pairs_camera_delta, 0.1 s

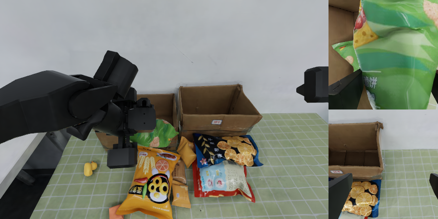R 351 -44 339, 2 -1 100, 100 -1 -2, 86. L -86 59 423, 17 30 94, 6 95 -32, 63. Camera 570, -2 -73 -68

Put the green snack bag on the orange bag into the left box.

L: position x=+1 y=-3 z=+1 rotation rx=-0.4 ry=-0.3 rz=-0.4 grip=-2
